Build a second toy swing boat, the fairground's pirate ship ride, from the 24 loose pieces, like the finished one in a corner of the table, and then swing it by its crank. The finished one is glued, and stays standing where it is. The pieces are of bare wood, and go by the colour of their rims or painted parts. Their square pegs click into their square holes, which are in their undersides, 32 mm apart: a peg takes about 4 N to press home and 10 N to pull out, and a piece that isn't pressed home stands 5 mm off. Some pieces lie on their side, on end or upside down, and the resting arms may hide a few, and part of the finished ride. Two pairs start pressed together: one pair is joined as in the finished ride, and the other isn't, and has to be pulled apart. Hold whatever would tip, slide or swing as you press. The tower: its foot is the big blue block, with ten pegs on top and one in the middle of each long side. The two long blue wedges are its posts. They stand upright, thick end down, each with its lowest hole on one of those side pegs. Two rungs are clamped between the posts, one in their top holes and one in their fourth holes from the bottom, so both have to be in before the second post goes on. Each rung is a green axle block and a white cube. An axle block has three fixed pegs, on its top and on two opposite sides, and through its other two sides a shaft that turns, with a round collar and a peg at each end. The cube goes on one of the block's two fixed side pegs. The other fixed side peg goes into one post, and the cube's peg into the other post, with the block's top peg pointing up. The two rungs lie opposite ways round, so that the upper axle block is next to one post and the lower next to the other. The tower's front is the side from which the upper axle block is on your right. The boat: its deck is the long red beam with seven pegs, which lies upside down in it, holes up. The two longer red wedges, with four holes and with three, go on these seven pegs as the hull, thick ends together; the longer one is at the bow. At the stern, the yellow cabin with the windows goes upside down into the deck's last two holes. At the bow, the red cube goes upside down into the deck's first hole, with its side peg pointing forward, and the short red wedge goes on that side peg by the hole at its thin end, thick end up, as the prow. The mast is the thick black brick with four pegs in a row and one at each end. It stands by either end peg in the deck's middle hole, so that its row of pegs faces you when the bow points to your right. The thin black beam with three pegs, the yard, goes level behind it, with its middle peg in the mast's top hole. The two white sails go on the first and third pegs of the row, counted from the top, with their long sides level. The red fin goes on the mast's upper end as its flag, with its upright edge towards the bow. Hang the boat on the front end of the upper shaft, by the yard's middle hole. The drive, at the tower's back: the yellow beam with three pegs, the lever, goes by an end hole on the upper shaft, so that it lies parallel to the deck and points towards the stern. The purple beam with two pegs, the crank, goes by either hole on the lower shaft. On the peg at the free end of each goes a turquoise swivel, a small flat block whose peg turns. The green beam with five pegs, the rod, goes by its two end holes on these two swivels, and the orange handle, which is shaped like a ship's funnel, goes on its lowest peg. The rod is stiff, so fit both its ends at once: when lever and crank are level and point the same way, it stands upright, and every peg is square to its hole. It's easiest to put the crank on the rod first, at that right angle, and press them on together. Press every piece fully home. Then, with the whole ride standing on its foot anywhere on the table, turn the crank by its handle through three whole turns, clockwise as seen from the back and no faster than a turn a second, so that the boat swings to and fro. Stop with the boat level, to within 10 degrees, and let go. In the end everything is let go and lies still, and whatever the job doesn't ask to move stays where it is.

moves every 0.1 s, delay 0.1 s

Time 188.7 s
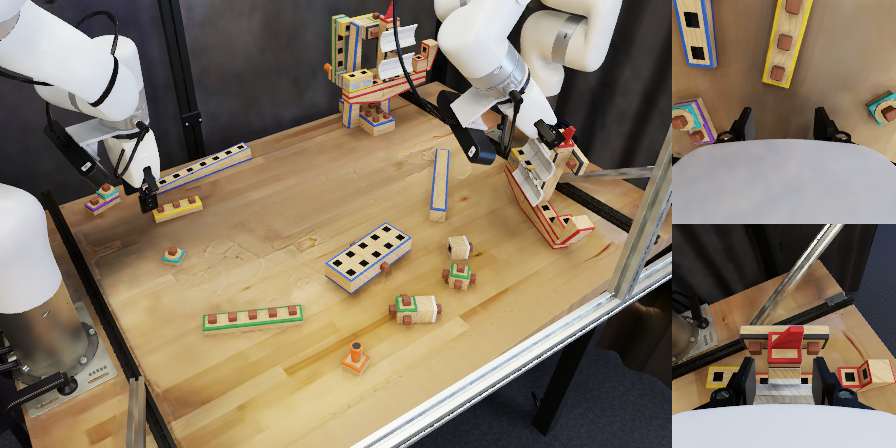C540 R592622461566570526522515404044e601536525 L405659458493600503567507426057e386534372

L554499455501520507500
L554498456501520508500
L554497458501521508500
L555497458500522508500
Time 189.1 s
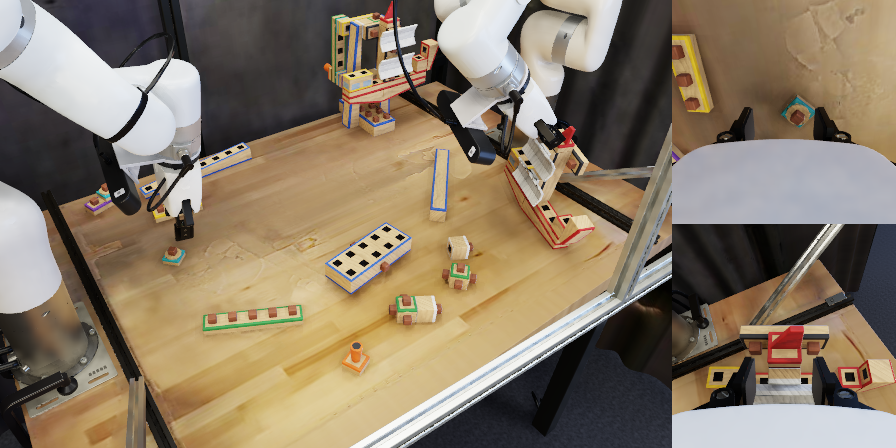C540 R592622461566570526522515404044e601536525 L430658438484598508541514410057e383535365

L556497457500522508500
L557497458499522508500
L557497457499522509500
L558497457498521509500
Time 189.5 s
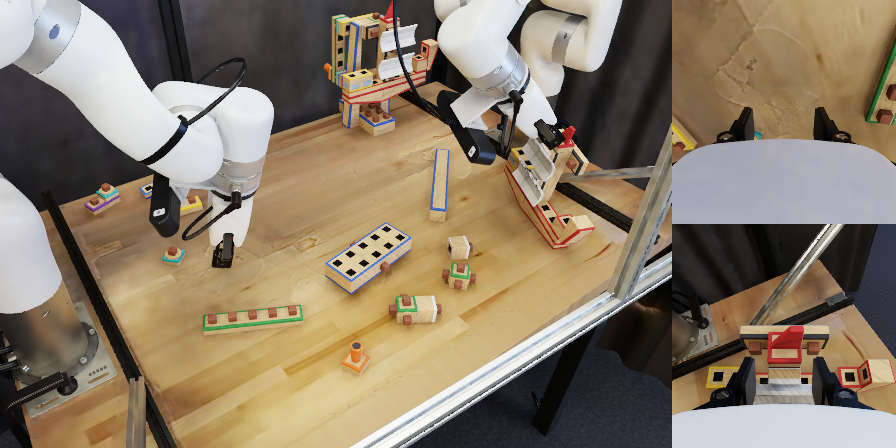C540 R592622461566570526522515404044e601536525 L451657420474596514510517402057e389534373

L559496456497520508500
L560496456497519508500
L560496454497518508500
L561497453496517507500
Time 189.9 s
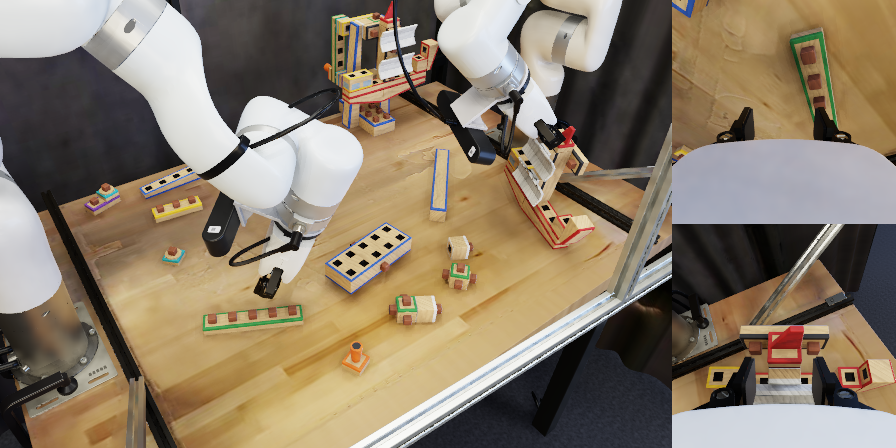C540 R592622461566570526522515404044e601536525 L473656403465591520480514403057e408536386

L561497453495515507500
L561497454495514507500
L560497455495512505500
L559497455496510504500
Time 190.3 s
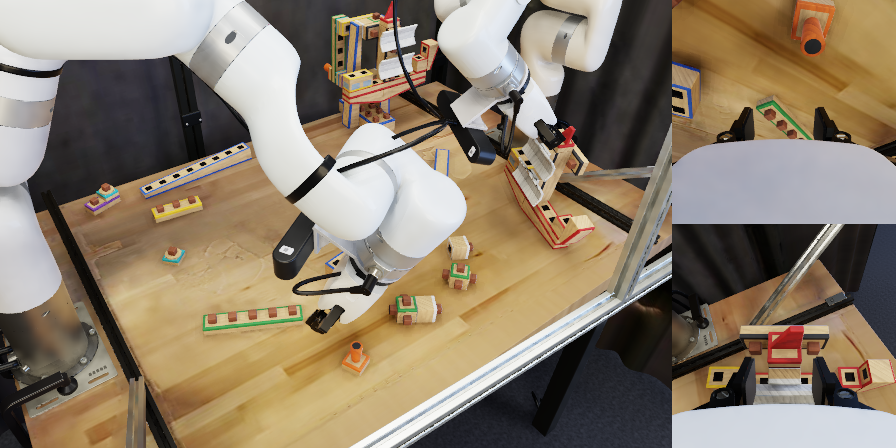C540 R592622461566570526522515404044e601536525 L492655387459588524460506409057e429546396

L545501466497507503500
L532506476497504501500
L511513493
L496519502
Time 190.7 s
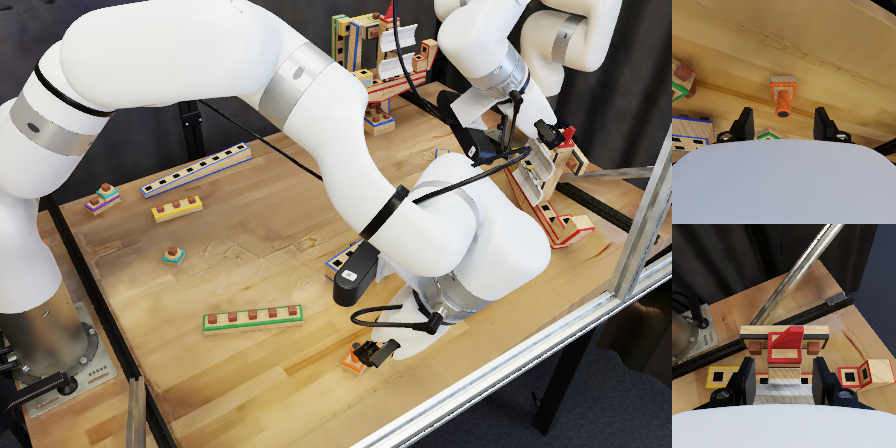C540 R592622461566570526522515404044e601536525 L511656373457587525449500414057e447560392

L492513505
L496505502
hold
hold
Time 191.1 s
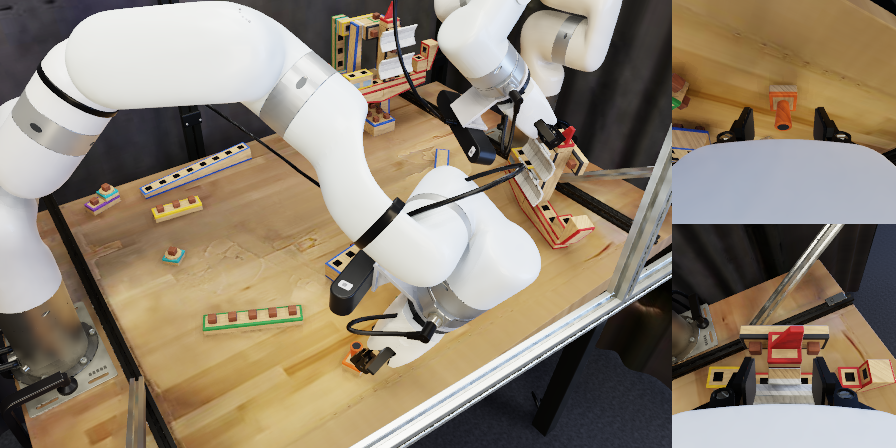C540 R592622461566570526522515404044e601536525 L509660374457587525449500414057e447561393

L495509503
L490519506
L486522508
L486520507
L490514505
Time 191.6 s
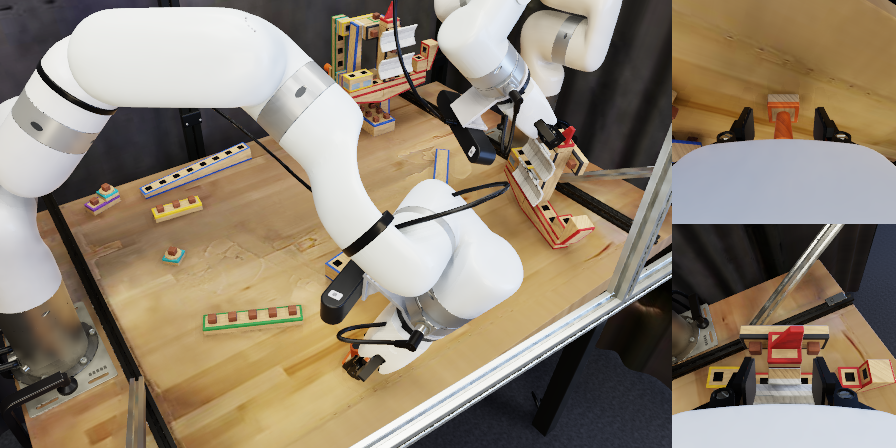C540 R592622461566570526522515404044e601536525 L507666375458587525449500414057e447561395

L493509504
L497504502500500501460
L499502501500500501460
L500501500500500500460
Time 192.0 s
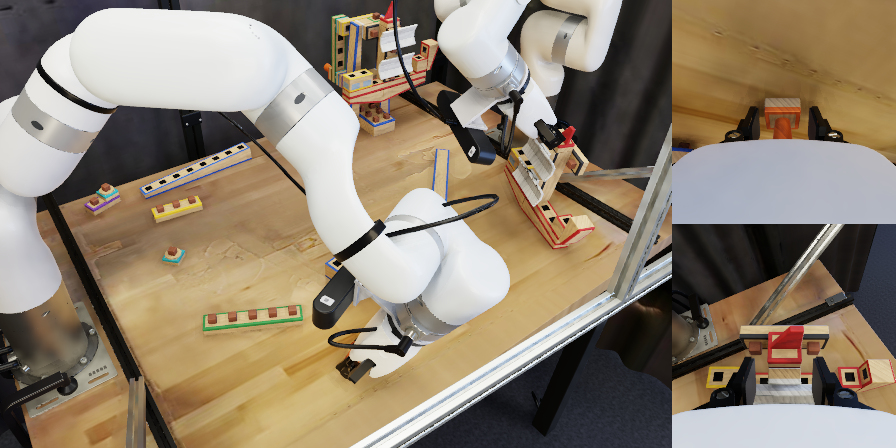C540 R592622461566570526522515404044e601536525 L504670377457587525449499414038e446561396

L500500500500500500470
L500500500500500500470
L499500500500500500470
hold
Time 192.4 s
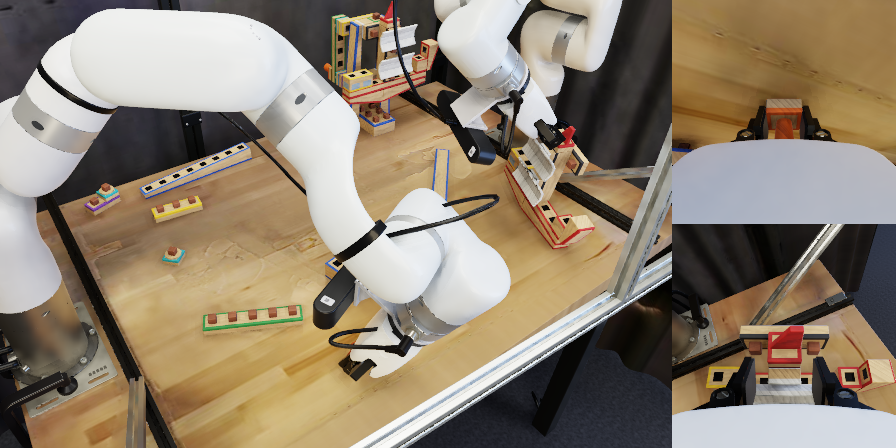C540 R592622461566570526522515404044e601536525 L504670377457587525449500414030e446561396

hold
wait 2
L500491500
L500482500
L496476505500497499490
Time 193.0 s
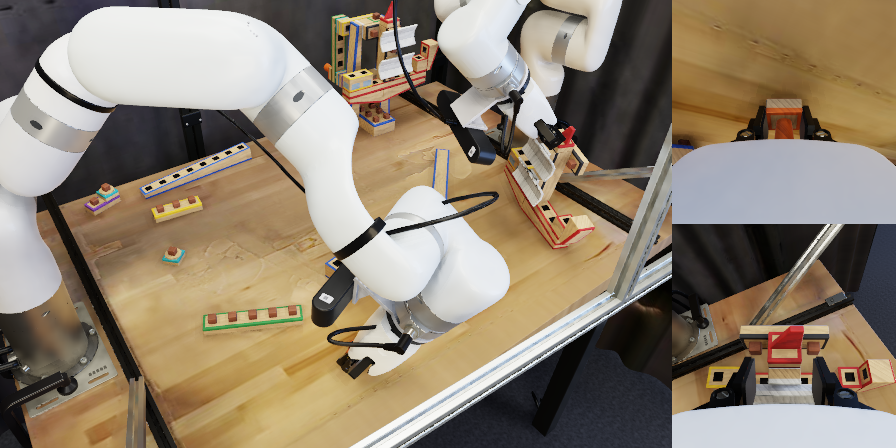C540 R592622461566570526522515404044e601536525 L503668377456586525449499414030e445559396

L490475510500493499490
L474480524500481498490
L461486534500470498490
L453489543501465501490
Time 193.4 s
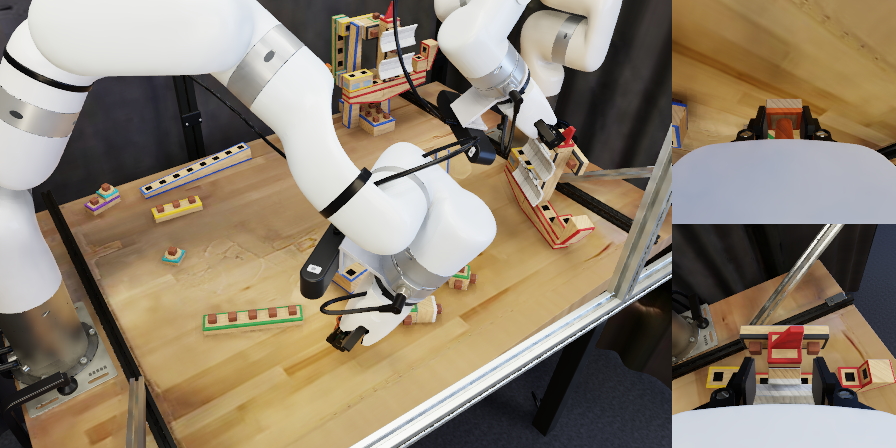C540 R592622461566570526522515404044e601536525 L499660380456588517463499407030e438553398

L453490541500465502490
L463497533501475502490
L473504525501485503490
L485514510500494502490
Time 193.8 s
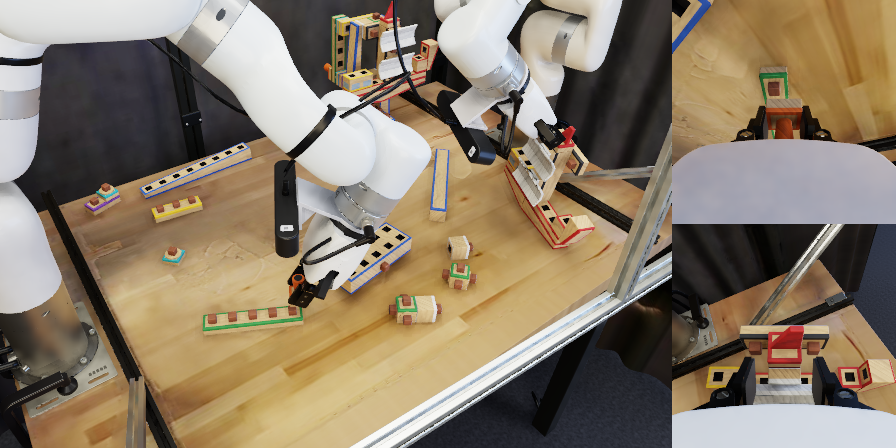C540 R592622461566570526522515404044e601536525 L482656397452588496509500400031e422543401

L495520504
L498514498
L499505499
hold
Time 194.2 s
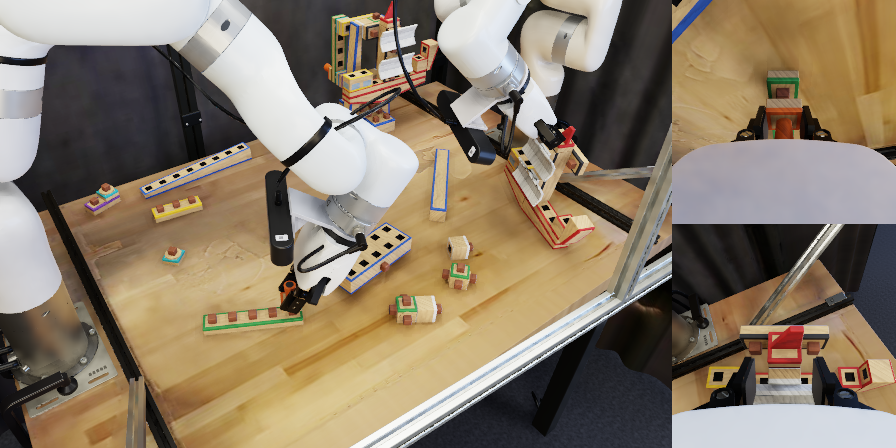C540 R592622461566570526522515404044e601536525 L478662399451587493514500401031e423544403

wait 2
L500501501
L500503501
L500504500
L499504500
L499503500
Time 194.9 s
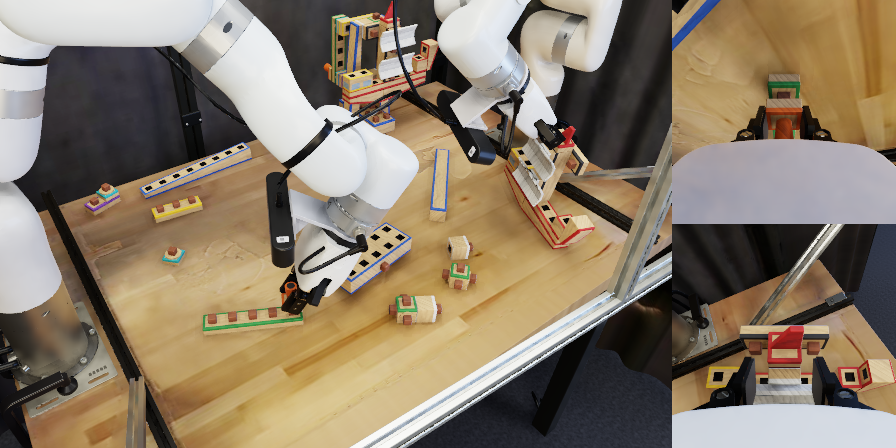C540 R592622461566570526522515404044e601536525 L479663399451587493514500401031e423544403

L499502500
L500502500
L500502500
hold
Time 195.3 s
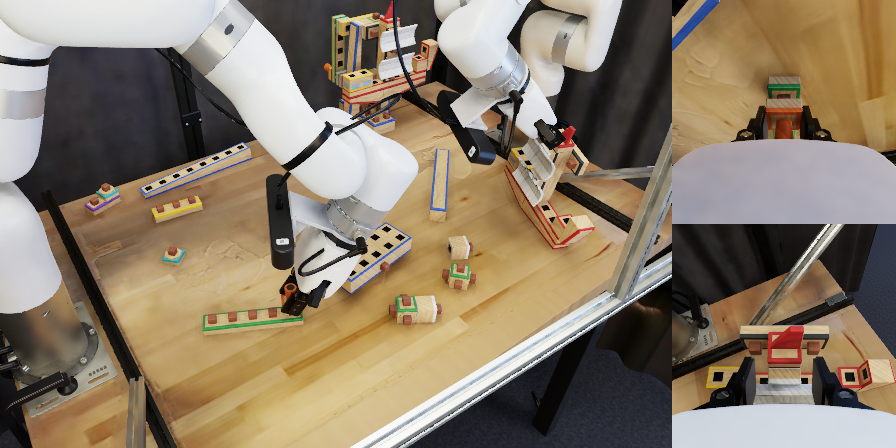C540 R592622461566570526522515404044e601536525 L478664399451587493514500401031e424545403

hold
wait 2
L499502499
L499504499
L499504500
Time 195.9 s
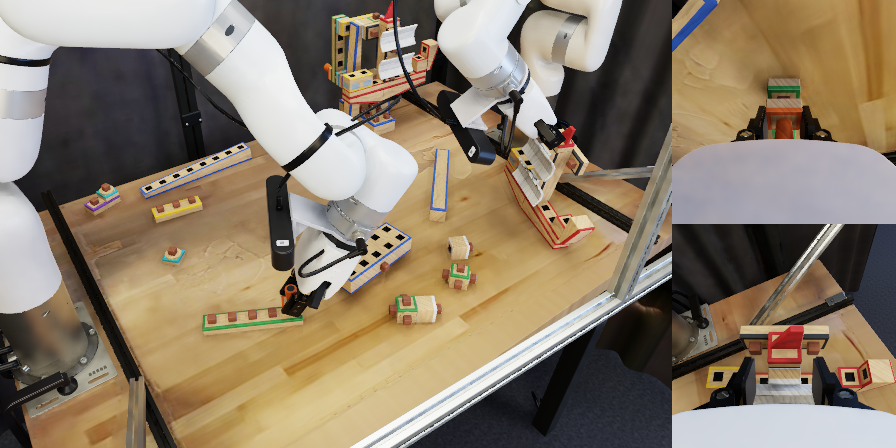C540 R592622461566570526522515404044e601536525 L478664399451587493514500401031e424545403

L499504500
L500504500
L500504500
L499503500
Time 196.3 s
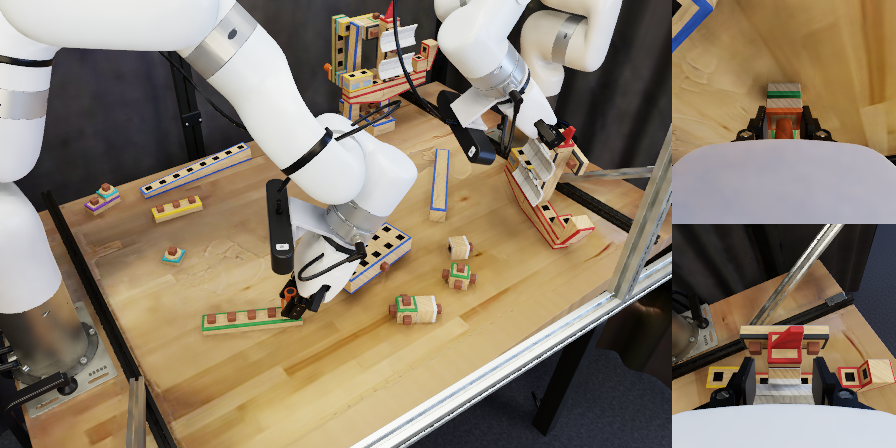C540 R592622461566570526522515404044e601536525 L478666399451587493514500401031e425545404

L499502499
hold
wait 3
L499489500
L499477500
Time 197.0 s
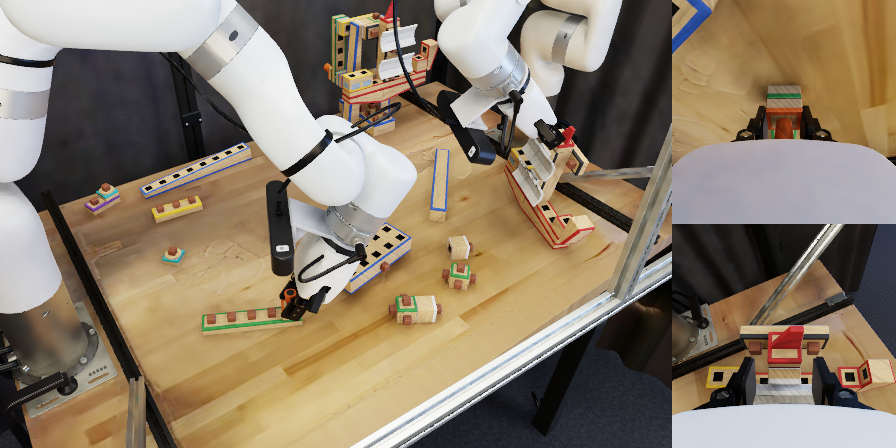C540 R592622461566570526522515404044e601536525 L478667399451587493514500401031e425545404

L496470506503495499490
L490470510507489500490
L480475517512483501490
L475480521515479501490
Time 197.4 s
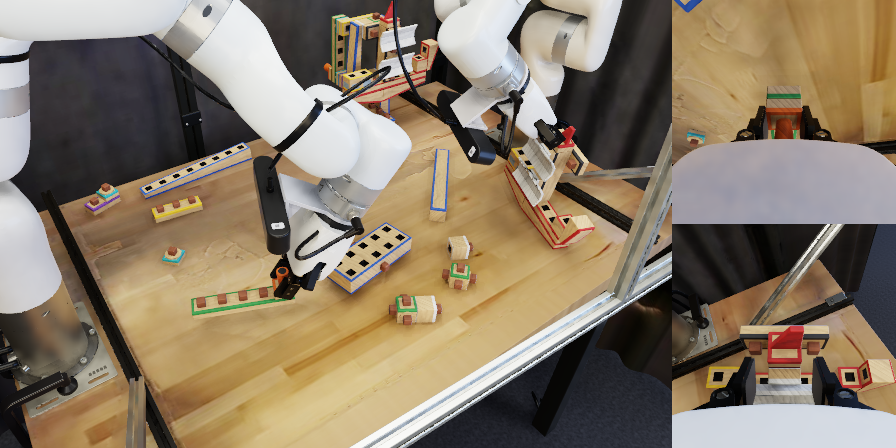C540 R592622461566570526522515404044e601536525 L475655402451587493526507404031e417540398

L470482524518473501490
L469483524521468501490
L470484523522467501490
L472484521521467500490
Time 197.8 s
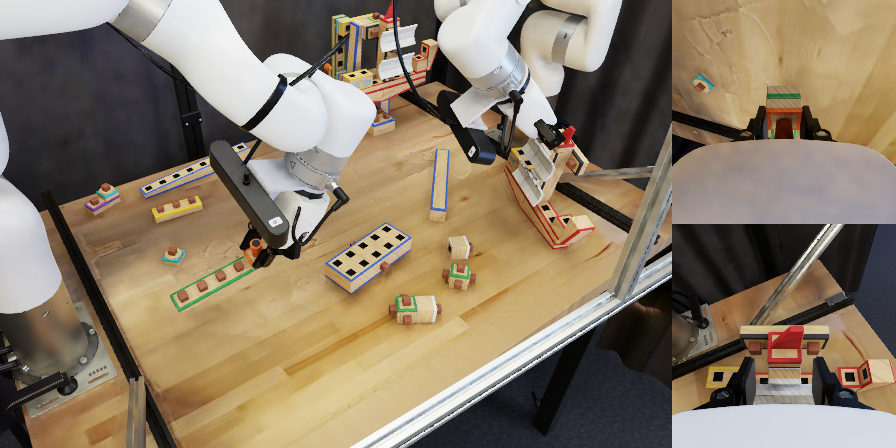C540 R592622461566570526522515404044e601536525 L463647411452588497562532429031e406535389

L474485520521467499490
L475486520521467500490
L475487519520467499490
L477487519521467498490
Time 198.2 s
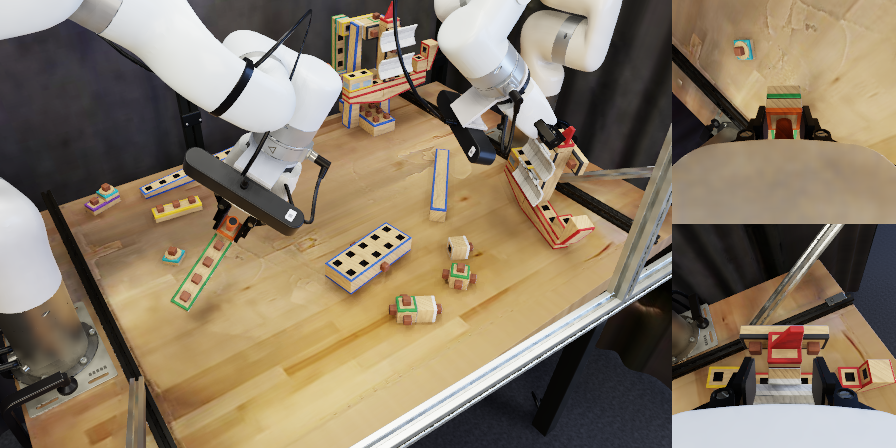C540 R592622461566570526522515404044e601536525 L453641419453588501586547481030e398534381

L477487518521467498490
L478487517520467498490
L478487517520466498490
L479488517520467497490
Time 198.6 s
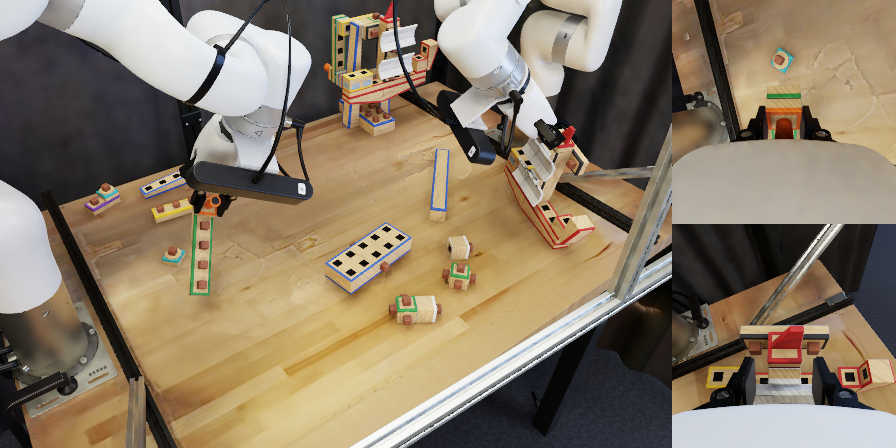C540 R592622461566570526522515404044e601536525 L444636427454589505582541540030e391534372

L479489517520467497490
L479490517521467497490
L479492517520467496490
L479493516520467496490
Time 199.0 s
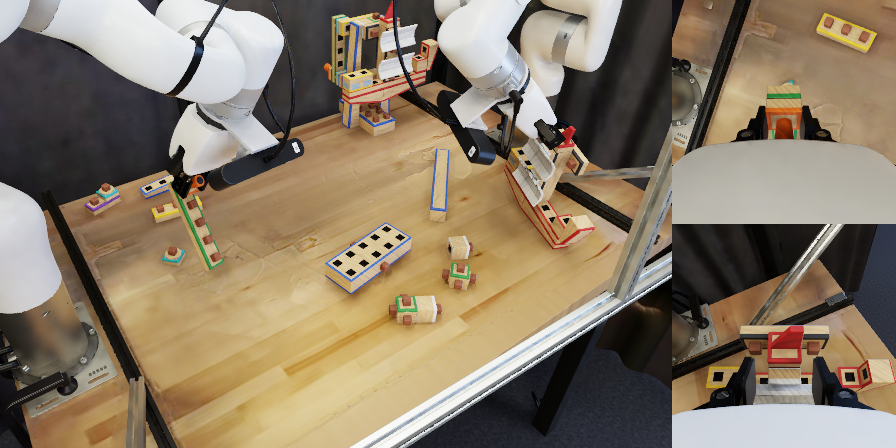C540 R592622461566570526522515404044e601536525 L435632434455589509551517585030e389535364

L479496516520466495490
L479498516520467495490
L478500516519467495490
L478501516519467494490
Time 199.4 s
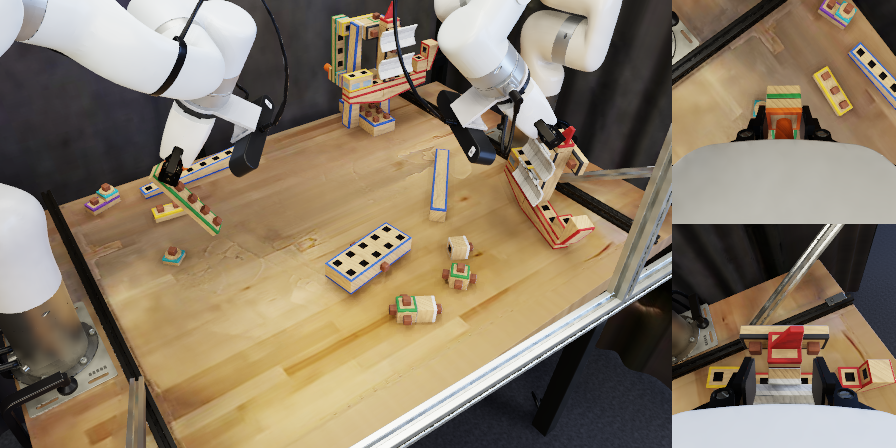C540 R592622461566570526522515404044e601536525 L428630440456589513508490599030e388537357

L477504516519467494490
L476506516519466494490
L476508516519466494490
L476509517519467493490
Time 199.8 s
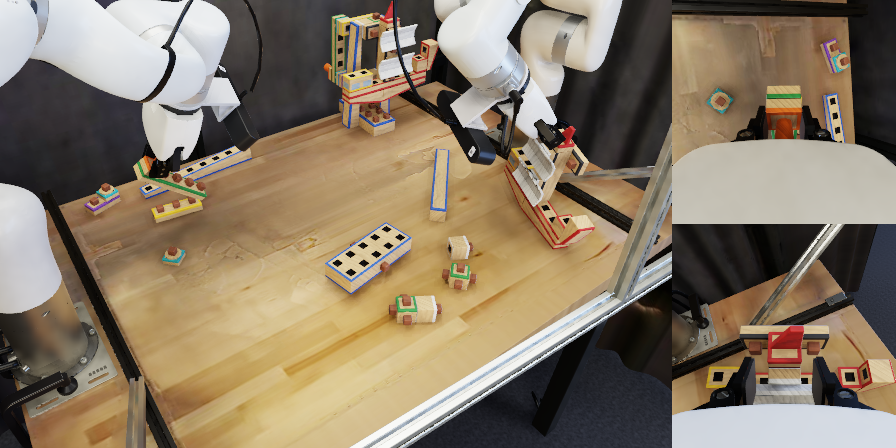C540 R592622461566570526522515404044e601536525 L418632449457589517452461578030e392540351

L475510517518467492490
L474510516518466492490
L474510516518467492490
L474510517518467492490
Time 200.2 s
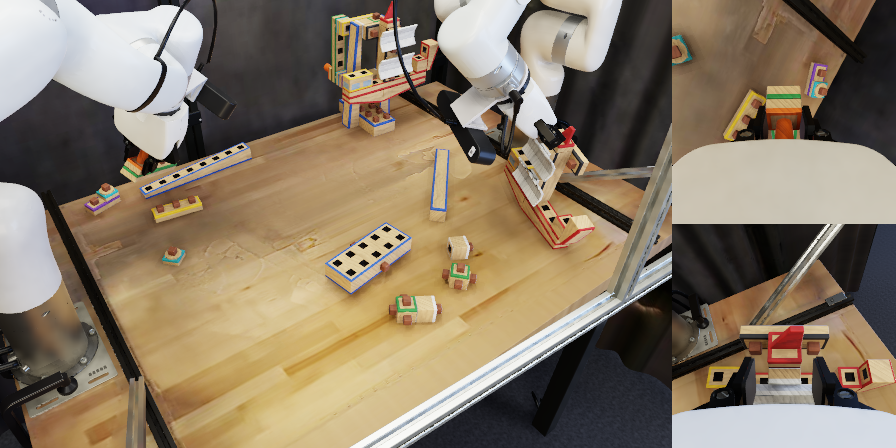C540 R592622461566570526522515404044e601536525 L409635456459589522417454531031e399542348

L472510518518466491490
L472511519518467491490
L470512519517467491490
L469513520517467490490
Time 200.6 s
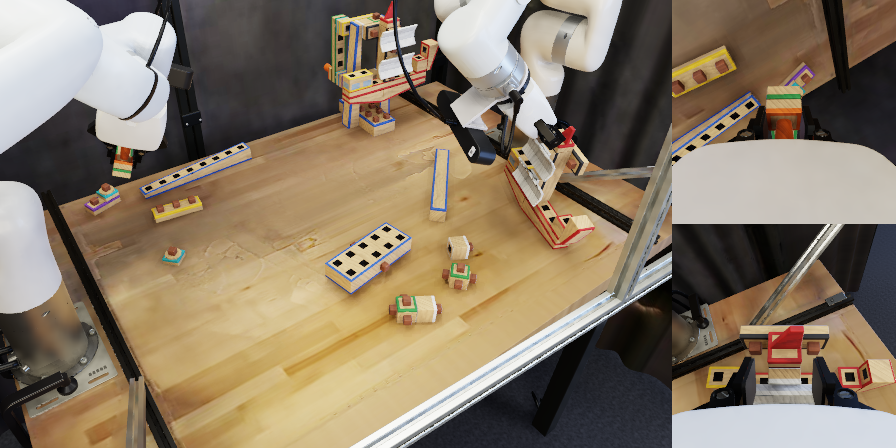C540 R592622461566570526522515404044e601536525 L398639465460588526410466474031e408543351

L466514522517467489490
L464515523516468489490
L468517520512474491490
L473518517509480494490
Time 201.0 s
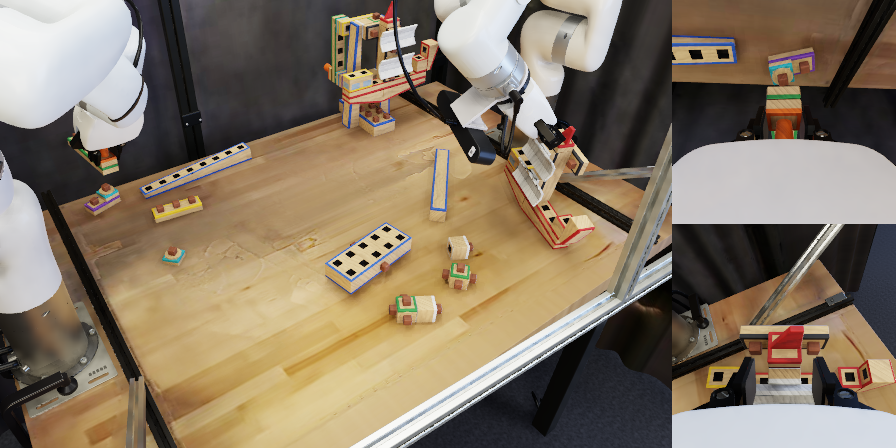C540 R592622461566570526522515404044e601536525 L384645475461587530430493429031e415540363

L486523510505490497490
L496527502
L500518498
L500506498
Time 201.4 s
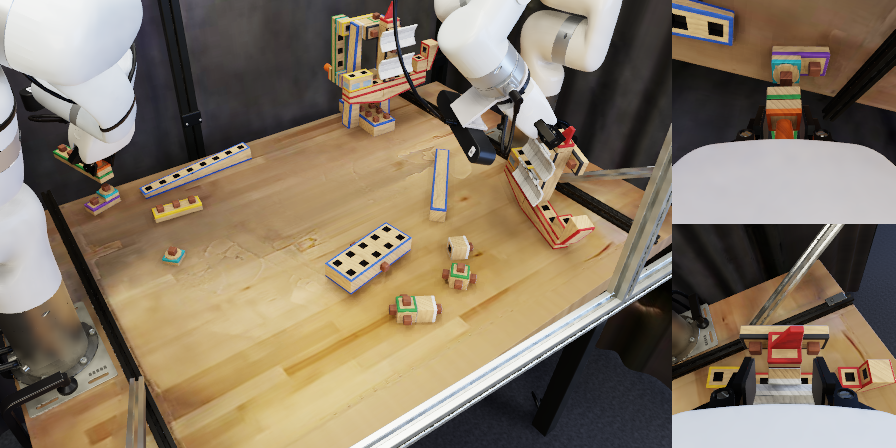C540 R592622461566570526522515404044e601536525 L379653479461587530440501420031e417539375

hold
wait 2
L501502500
L501503499500501500490
L500505499
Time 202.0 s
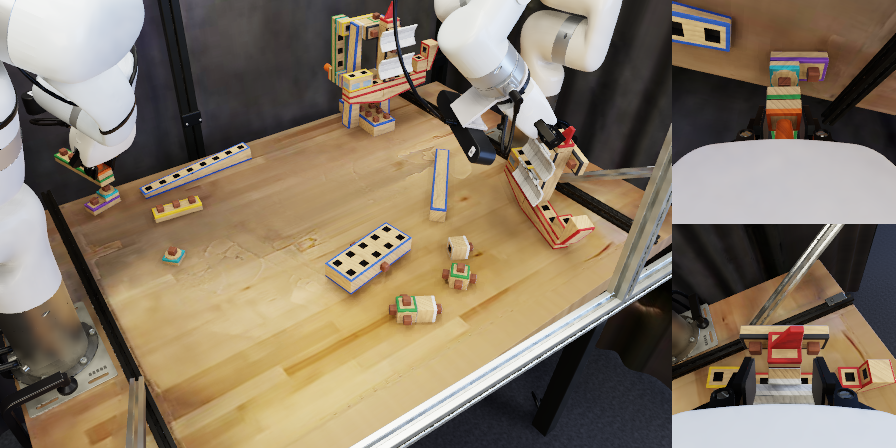C540 R592622461566570526522515404044e601536525 L379654479461587530440501420031e417539377

L500506499
L500505499
L500503499
L499502499
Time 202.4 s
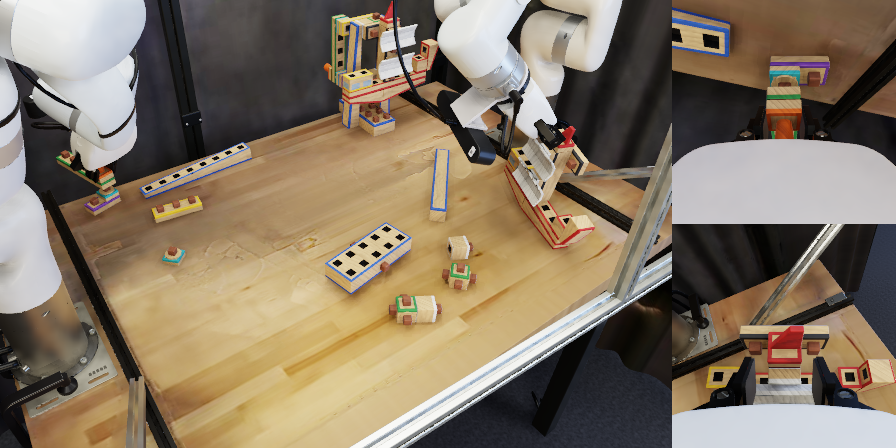C540 R592622461566570526522515404044e601536525 L379656479461587531439501421031e418538378

L500502499
hold
hold
hold
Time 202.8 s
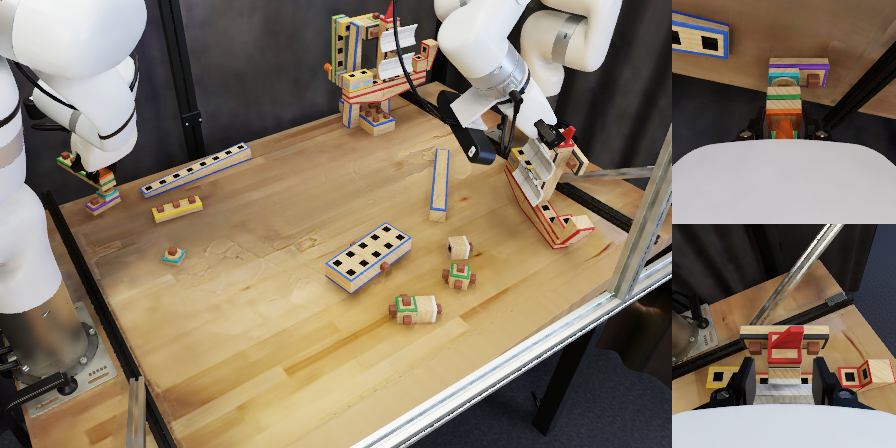C540 R592622461566570526522515404044e601536525 L379656478461587530439501421031e418539378

hold
L500501500
L500502500
hold
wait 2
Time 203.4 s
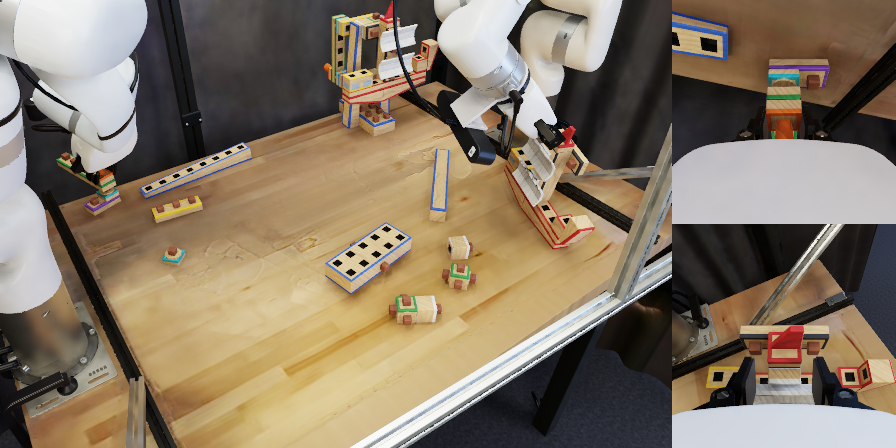C540 R592622461566570526522515404044e601536525 L379657478461587530439500420031e418539379

hold
L500501500
L500503500
L500504499
L500504499499501500490
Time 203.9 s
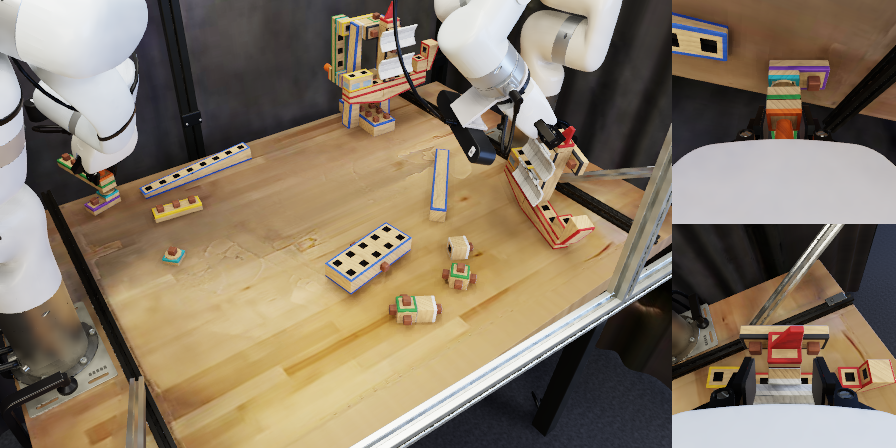C540 R592622461566570526522515404044e601536525 L379658479461587531439501420031e418539380

L500504499
L500504500
L500503499
L500503498
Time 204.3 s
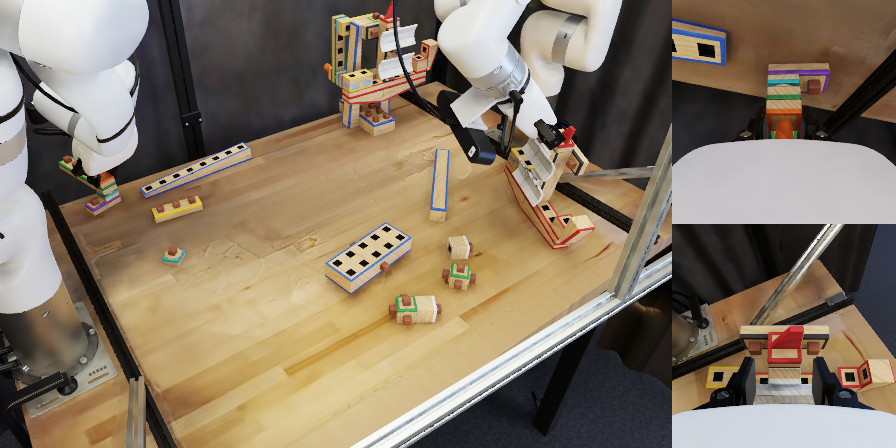C540 R592622461566570526522515404044e601536525 L379659478461587530439500421031e418538381

L500502498
L500501498
L500501498
L500501498
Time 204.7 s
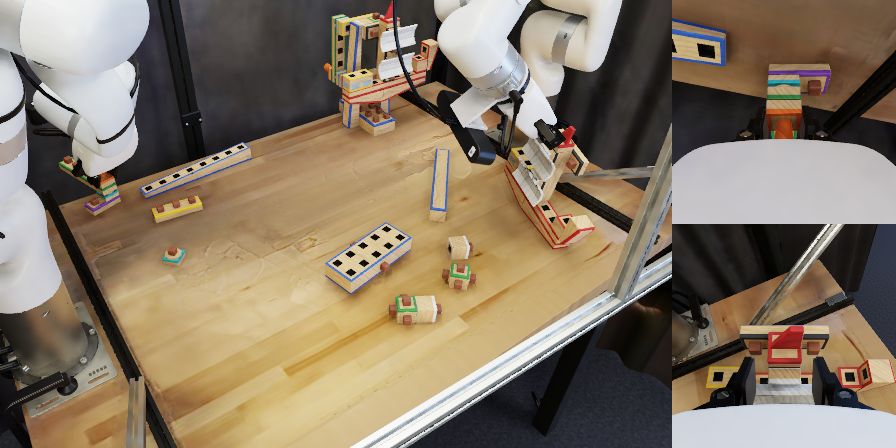C540 R592622461566570526522515404044e601536525 L379659479461587531439500421031e418539381

L500501498
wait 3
L499502499
L499502499499499500490
L500500500500500500490
hold
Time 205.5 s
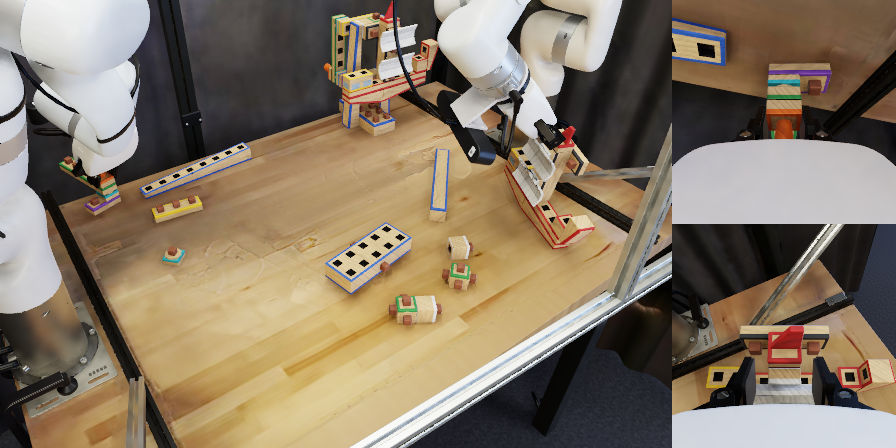C540 R592622461566570526522515404044e601536525 L379659479461587530439500421031e418539381

hold
hold
hold
L500494499
L500487499
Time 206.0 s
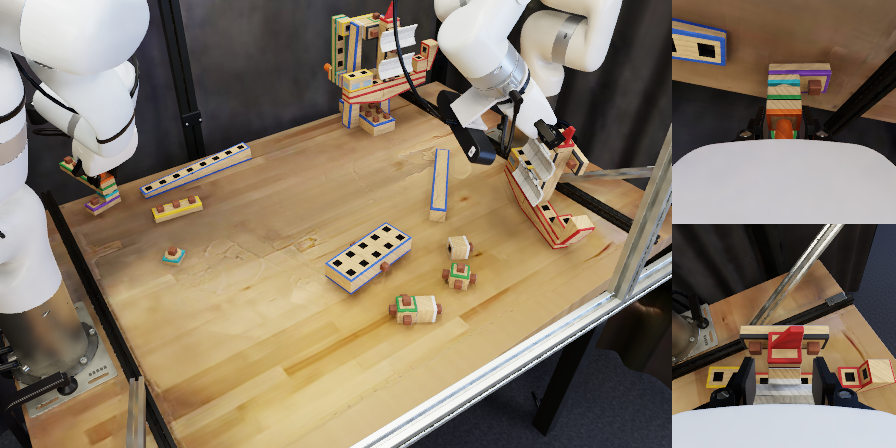C540 R592622461566570526522515404044e601536525 L379659478461587530439500421031e418539380

L499480501
L500477501
L507479496
L513483490500499499490
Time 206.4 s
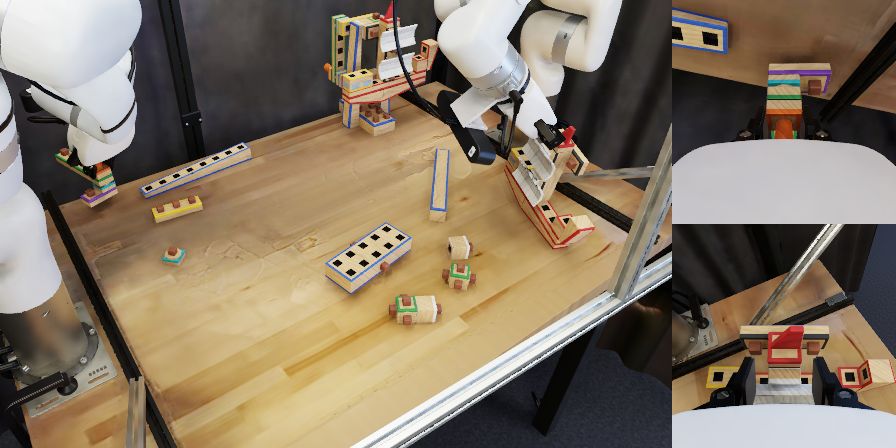C540 R592622461566570526522515404044e601536525 L380652477461587530439500421031e417539372

L521489482
L527492478
L529494474500500499490
L529494474
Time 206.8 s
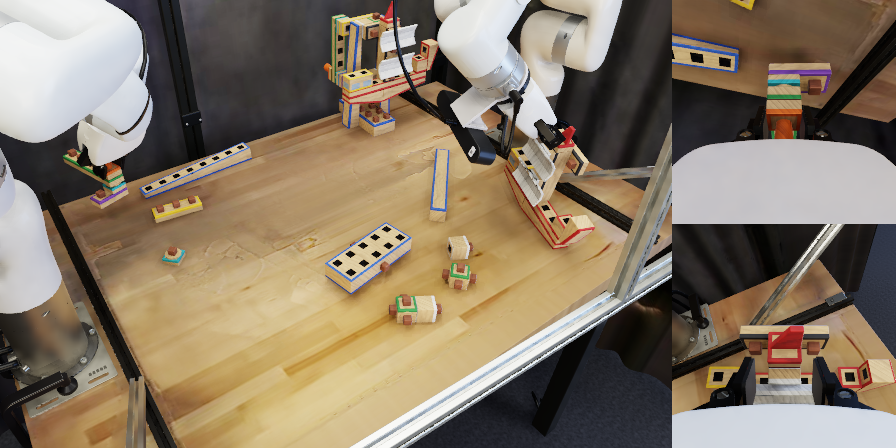C540 R592622461566570526522515404044e601536525 L389648469462588528440500420031e417543358

L530494474499500499490
L531494474499500498490
L531494475500500498490
L530494475499500498490
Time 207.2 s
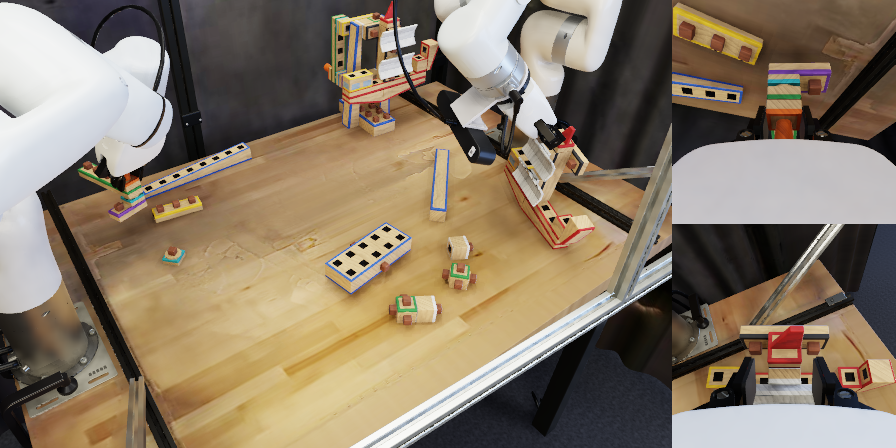C540 R592622461566570526522515404044e601536525 L402646457464590526441500419031e412549343

L530494475
L532494475500500498490
L532494474499500497490
L531494475
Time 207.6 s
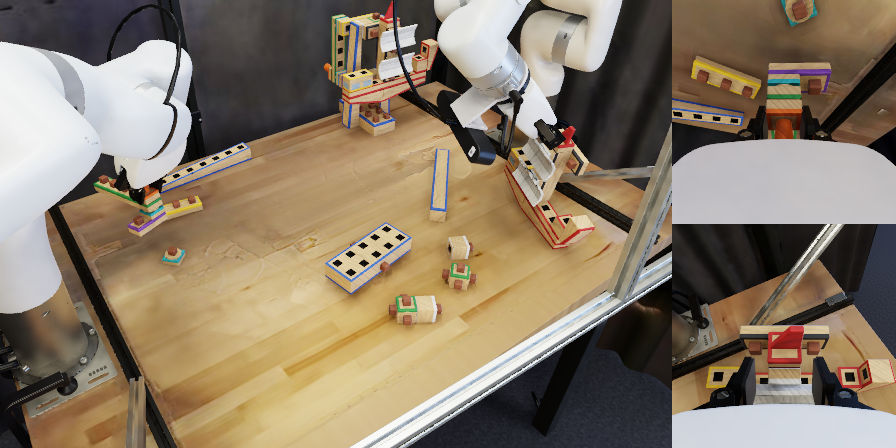C540 R592622461566570526522515404044e601536525 L414645446467591523443500418031e406554333

L532494475499500498490
L532494474499500498490
L532494474499500497490
L532494474
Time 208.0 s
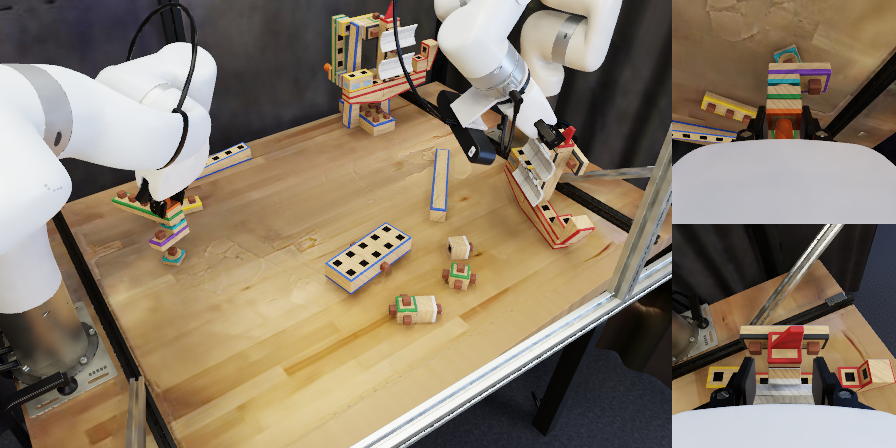C540 R592622461566570526522515404044e601536525 L426643434469593520445500417031e400558328

L532494474499500498490
L533494474499500498490
L531495473499500498490
L530497471499501498490
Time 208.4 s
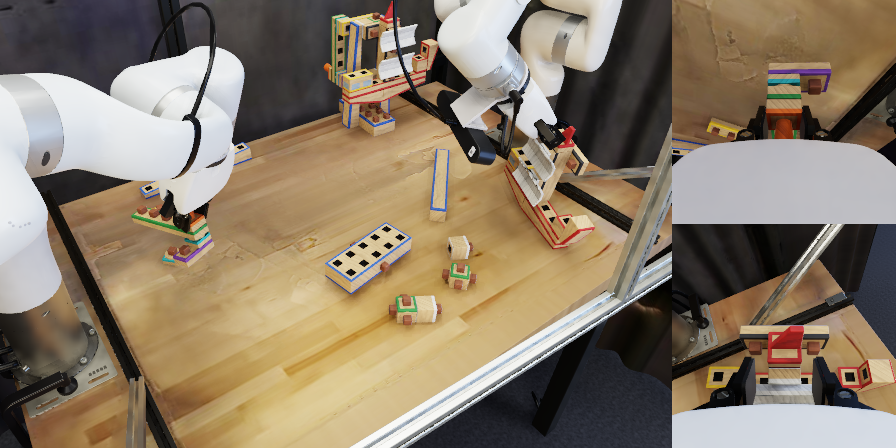C540 R592622461566570526522515404044e601536525 L439641423472594517446500416030e396559326

L526499468499500498490
L523501466499500498490
L516505464499501498490
L511509462499500498490
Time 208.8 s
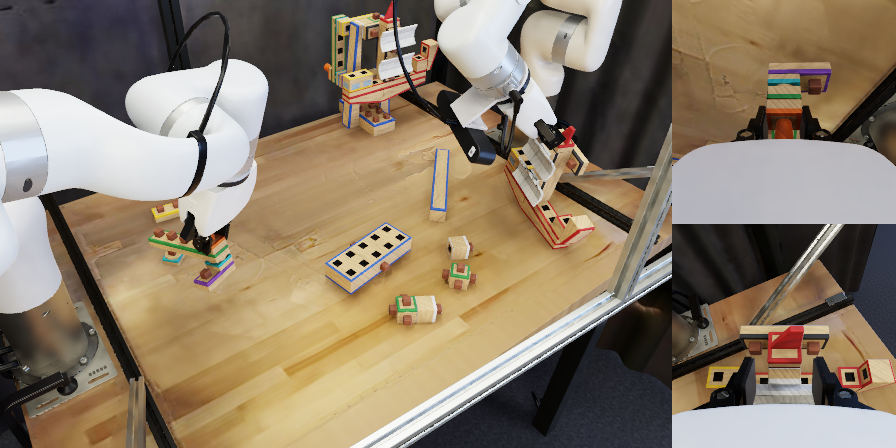C540 R592622461566570526522515404044e601536525 L448642411474595515447499415030e392561324

L506513464
L503515467
L501518476500501499490
L500519485
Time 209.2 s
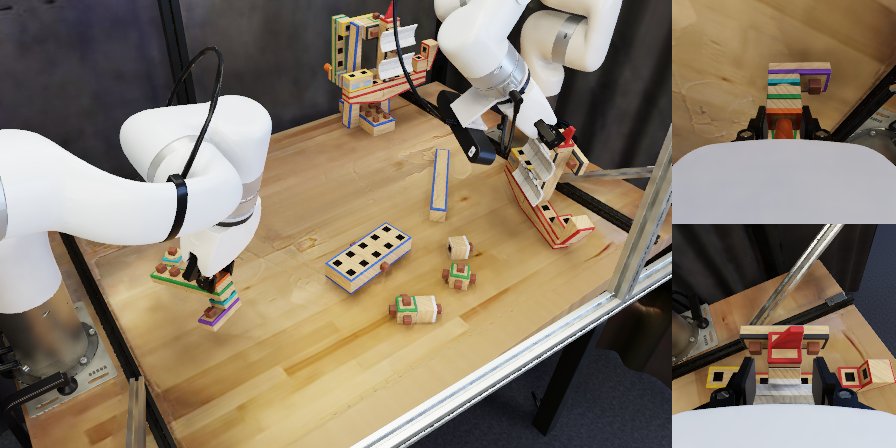C540 R592622461566570526522515404044e601536525 L452647395477596514448500415030e384565322

L498521494
L499523499
L498519500
L497513500
